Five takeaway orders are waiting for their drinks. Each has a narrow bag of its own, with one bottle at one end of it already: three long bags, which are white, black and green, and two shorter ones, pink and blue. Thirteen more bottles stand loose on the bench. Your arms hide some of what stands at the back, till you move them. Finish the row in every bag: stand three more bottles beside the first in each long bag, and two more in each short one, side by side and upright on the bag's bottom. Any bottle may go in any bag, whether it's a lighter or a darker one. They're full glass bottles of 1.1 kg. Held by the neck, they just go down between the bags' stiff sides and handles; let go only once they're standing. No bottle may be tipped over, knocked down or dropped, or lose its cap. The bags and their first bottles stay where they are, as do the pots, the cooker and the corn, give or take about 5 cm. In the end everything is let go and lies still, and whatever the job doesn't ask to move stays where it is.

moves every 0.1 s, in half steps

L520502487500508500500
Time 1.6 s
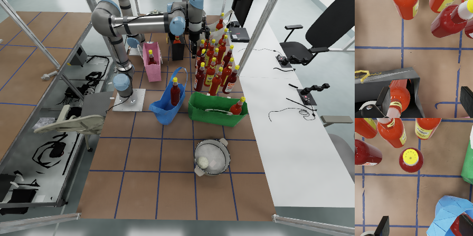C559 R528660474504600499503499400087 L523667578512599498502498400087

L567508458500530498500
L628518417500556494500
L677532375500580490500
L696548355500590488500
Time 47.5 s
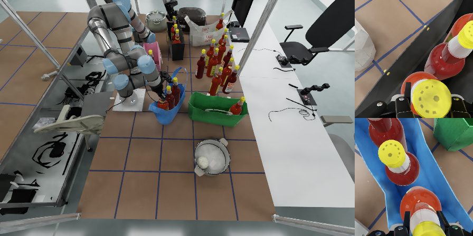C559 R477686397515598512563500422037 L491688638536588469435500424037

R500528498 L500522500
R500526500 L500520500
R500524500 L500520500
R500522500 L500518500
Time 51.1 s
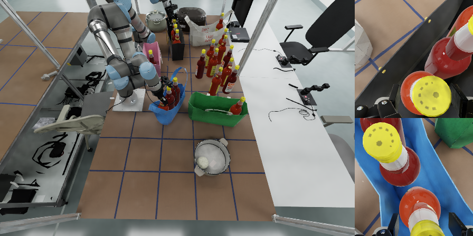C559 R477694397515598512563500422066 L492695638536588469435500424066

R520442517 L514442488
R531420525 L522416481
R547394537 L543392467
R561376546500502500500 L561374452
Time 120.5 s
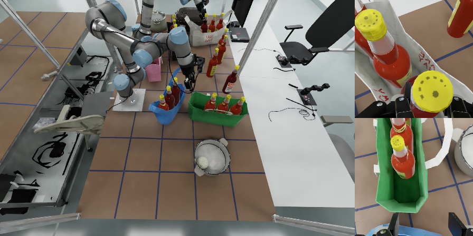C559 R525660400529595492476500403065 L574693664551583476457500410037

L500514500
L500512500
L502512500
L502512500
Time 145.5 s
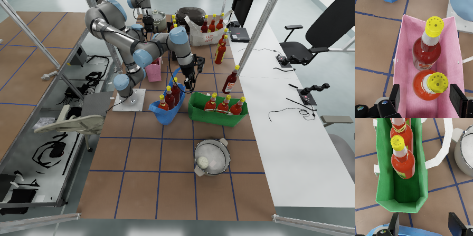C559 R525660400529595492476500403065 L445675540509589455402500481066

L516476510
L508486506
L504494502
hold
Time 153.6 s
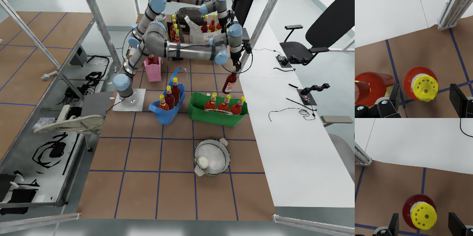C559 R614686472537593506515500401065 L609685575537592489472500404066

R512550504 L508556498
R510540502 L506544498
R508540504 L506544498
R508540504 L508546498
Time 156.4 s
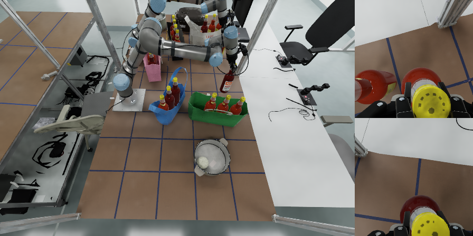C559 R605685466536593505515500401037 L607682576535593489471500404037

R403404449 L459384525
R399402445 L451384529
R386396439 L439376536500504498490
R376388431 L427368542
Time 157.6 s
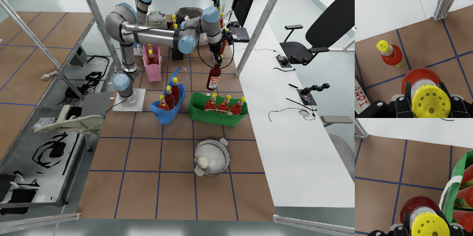C559 R567653445536593505515500401037 L583645590535593487467499406037

R382404437 L391398559
R384404437 L390400561500504498490
R388410441 L393406559
R409424452 L411422548
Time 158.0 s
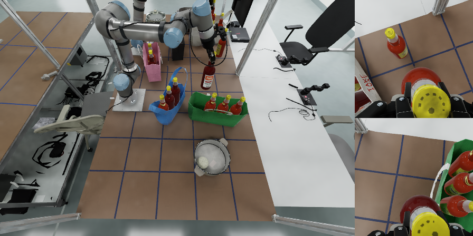C559 R554643438536593505515500401037 L571634597535593487466500406037

R425438464 L427436540
R449456475 L451456525
R468470487 L468470517
R482480492 L482480508
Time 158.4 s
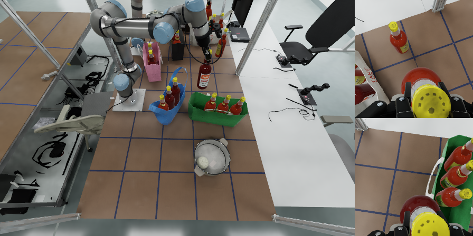C559 R547638434536593505515500401037 L564629600535593486465500406037

R492486498 L490488504
R496490500 L494490502
R498492500 L496492500
R498492500 L496492500
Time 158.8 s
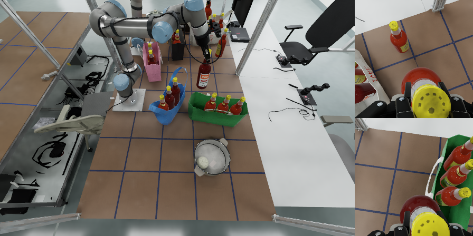C559 R546637434536593505515500401037 L563628601536592486465500406037

R498494500 L498494500
R500496500
hold
hold
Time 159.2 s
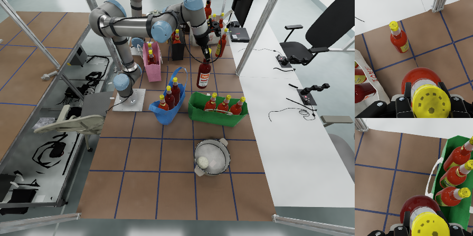C559 R546636434537593505515500401037 L563627601536592486465500406037

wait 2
L501504528500502502490
L497510598
L487520690
L467528777
L466526739
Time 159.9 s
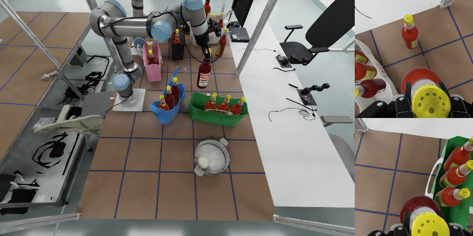C559 R546636434537593505515500401037 L562629619535593486465500406037

L447528765
L435526754
L445520697
L448516659
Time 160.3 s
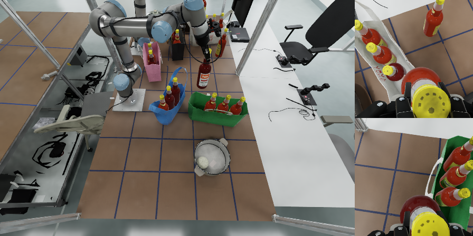C559 R546637434537593505515500401037 L556632649535593486465500406037

L465512599
L478508559
L487506530
L492504514
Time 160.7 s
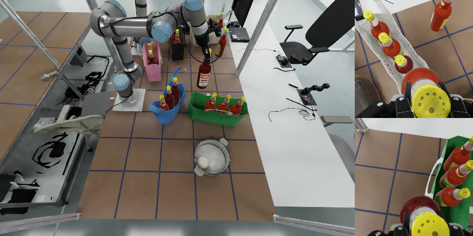C559 R546637434537593505515500401037 L552632658535593486465500406037

L496504506
L498504502
L498504500
hold
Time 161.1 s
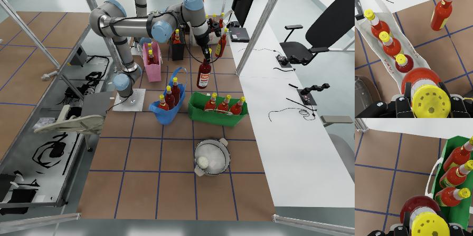C559 R546637434537593505515500401037 L552633659535593486465499407037

hold
R497504466
R487516390
R475526319
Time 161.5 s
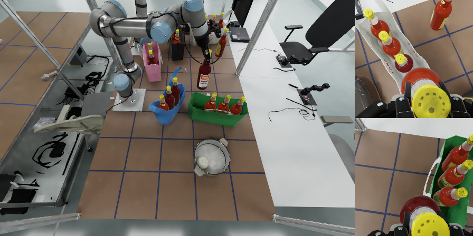C559 R546637429537593505515500401037 L552633659535593486465499407037

R467530299
R472524339
R477518393
R486512440
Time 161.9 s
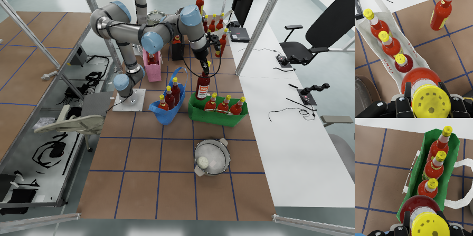C559 R543640409537593505515499401037 L552633659535593486464499407037

R493508472
R498506486
R500504494
R500504498
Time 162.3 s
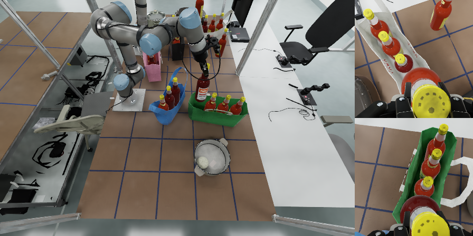C559 R542640407537593505515500401037 L552633659535593486465499407037

hold
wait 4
R500508502 L500512502
R498520502 L500524502
R498530500 L498536502
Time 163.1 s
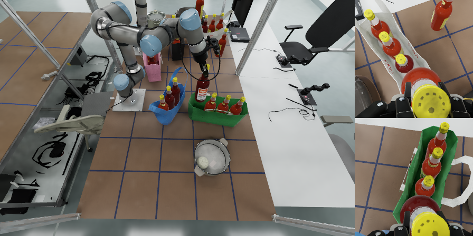C559 R542642407536593506515500401037 L552634659535593486465500407037

R498534500 L496546500
R498536500 L496548500
R498536500 L496550500
R498538500 L498552500
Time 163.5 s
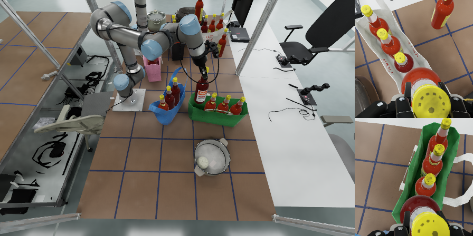C559 R542647407536593506515500401037 L552639659535593486465500406037

R498538500 L498552500
R500538500 L498554500
R500538500 L498554500
R500540498 L498554500
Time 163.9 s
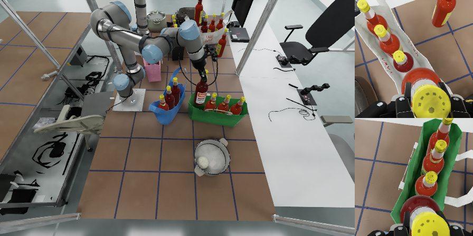C559 R542652407536593506515500401037 L552645659535593486465500406037

R500540498 L498552498
R500540498 L498552498
R498540498 L498552498
R498540498 L498554498
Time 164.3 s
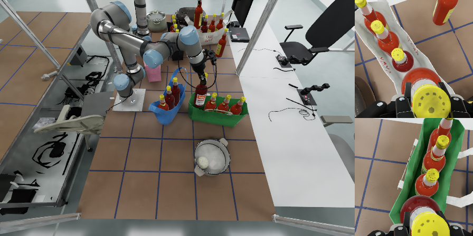C559 R542657407536593506515500401037 L552651659535593486465500406037

R498540498 L498554498
R500538500 L498554498
R500538498 L498554498
R500538498 L498554498
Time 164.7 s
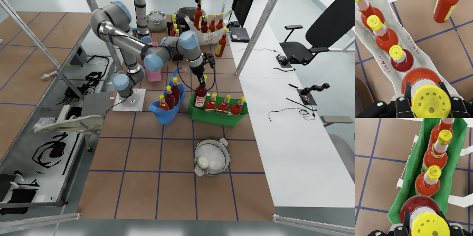C559 R542662407537593506515500401037 L552657659535593486465500406037

R500540498 L498552498
R500542498 L498552498
R500544498 L498554498
R500544498 L498554498
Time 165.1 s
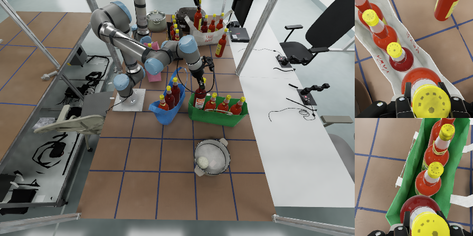C559 R542667407537593506515500401037 L552662659535593486465500406037

R500544498 L500556500
R500542498 L500556500
R500542498 L500556500
R500542498 L498556498
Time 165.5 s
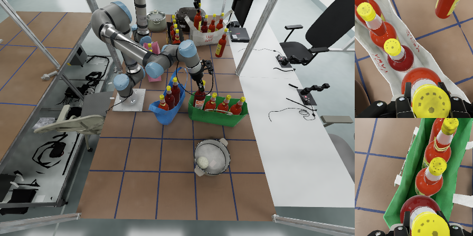C559 R541672407537593506515500401037 L552668659535592486465500406037

R500542498 L498556498
R500542498 L498556498
R502542498 L498556498
R502542498 L498556498
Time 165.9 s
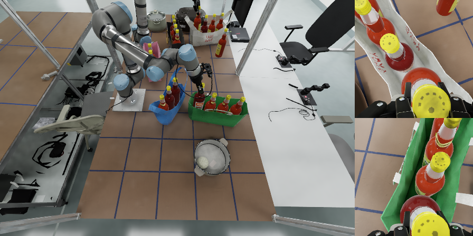C559 R541677407537593506515500401037 L552674659535592486465500406037

R502544498 L498556498
R500544498 L498556498
R500542498 L498556498
R500540498 L498554498
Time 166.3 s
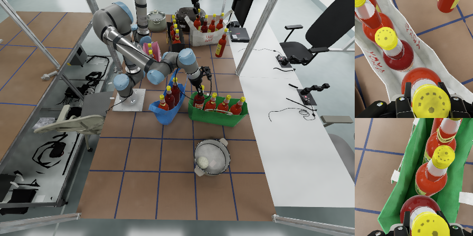C559 R542682407537593506515500401037 L552680659535592486465500406037

R500536498 L498550498
R500532498 L498546498
R500530498 L498542498
R500526498 L498538498
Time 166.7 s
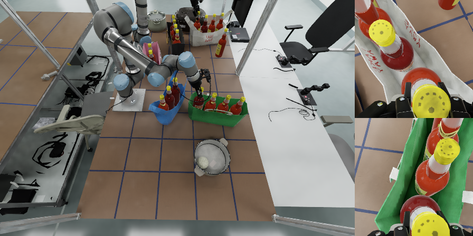C559 R541687407537593506515500401037 L552685659535592486465500406037

R500524498 L498536498
R500522498 L498532498
R500520498 L498530498
R502518498 L498528498
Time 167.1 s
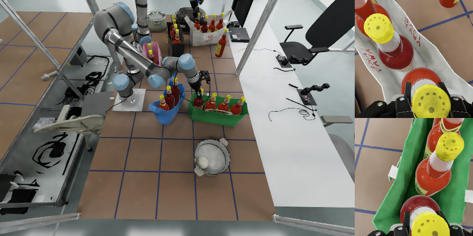C559 R541689407537593506515500401037 L552688659535592486465500406037

R502516498 L498526498
R502514498 L498524498
R500514498 L498522498
R500512498 L498520498
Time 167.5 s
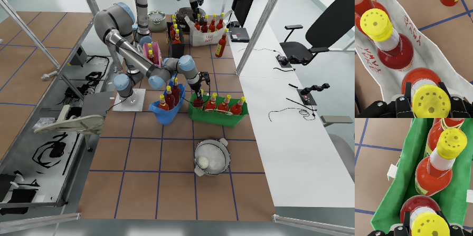C559 R542691407537593506515500401037 L552690659535592486465500406037

R500512498 L498518498
R500510498 L498518498
R500508498 L498516498
R500508498 L498516498
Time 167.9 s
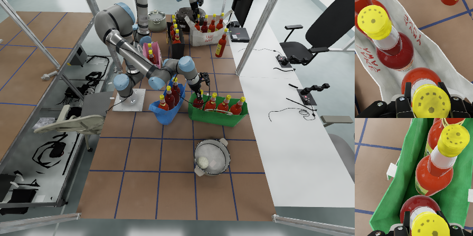C559 R541693407537593506515500401037 L552692659535592486465500406037

R500506498 L498516498
R500506498 L498516498
R500506498 L498516498
R502506498 L498514498
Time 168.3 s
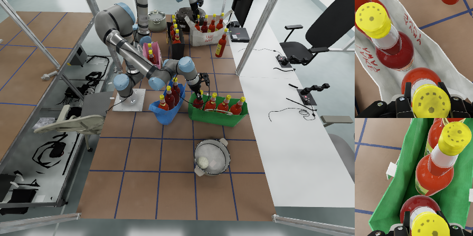C559 R541693407537593506515500401037 L552693659535592486465500406037

R502506498 L498512498
R502506498 L498512498
R500506498 L498512498
R500504498 L498512498
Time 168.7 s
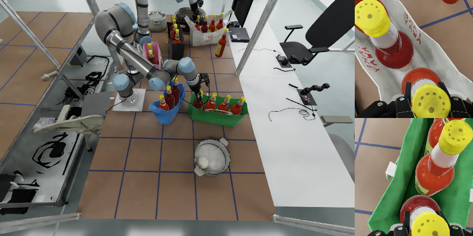C559 R542694407537593506515500401037 L552694659535593486465500406037

R500504498 L498512498
R500504498 L498510498
R500504498 L498508498
R500504498 L498508498
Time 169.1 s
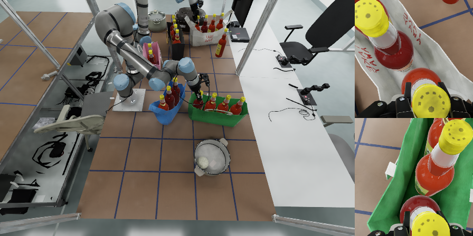C559 R542694407537593505515500401037 L552694659536592486464500407037

L498508500
L496508500
L496508500
R498504500 L496508500
R498504500 L496508500
R498504500 L496508500
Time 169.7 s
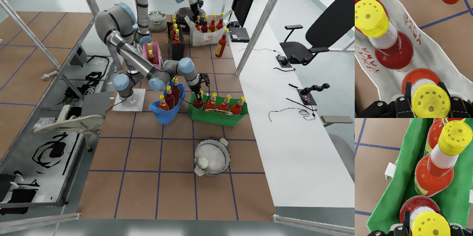C559 R542694407537593505515500401037 L552694659536592486464500407037

R496502500500502502529 L496508500500500500529
R496502500502502502529 L496506500500500500529
R496500500502502502529 L496506500500500502529
R496500500500502502529 L496504500500500502529
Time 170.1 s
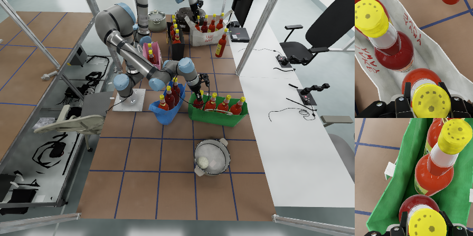C559 R542695407537593505514500401051 L552694659536592487464500407046

R492486500500500500522 L500494498500500502528
R486476498500500500508 L506482496500500502512
R470452497 L518460492
R458434495 L526442489
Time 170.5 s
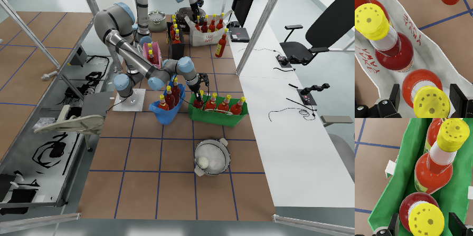C559 R540693407537593505514500401066 L553693658536592487464500407066

R442408492 L539420479
R430390490500502500500 L551404469
R430390490 L557406457498502500500
R434398490500504500500 L559412448
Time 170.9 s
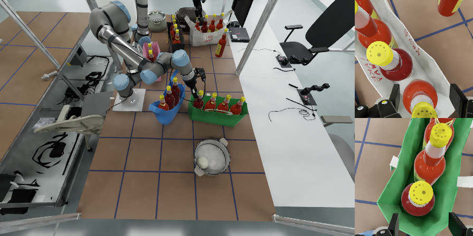C559 R533681405537593505514500401066 L559682655536592487464500407066

R446418491 L551430449498504500500
R458436491 L541446455
R472456495 L527466467
R482472496 L515480480
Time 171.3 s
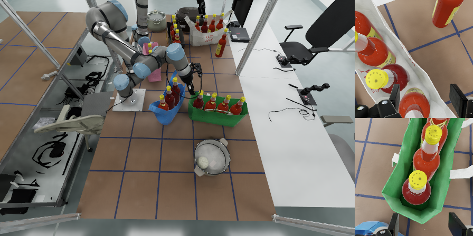C559 R527674404537593504512500401066 L564675650536592486463500407066

R490482498 L508492488
R496488500 L504498494
R498492500
R498494502
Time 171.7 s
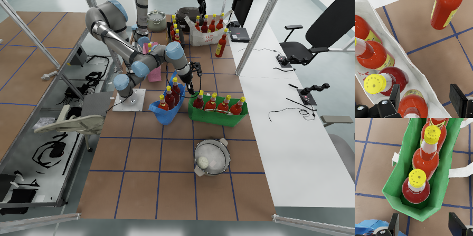C559 R526672404537593504512500401066 L565674648536592485463500407066

R500494502
R500496502
hold
hold
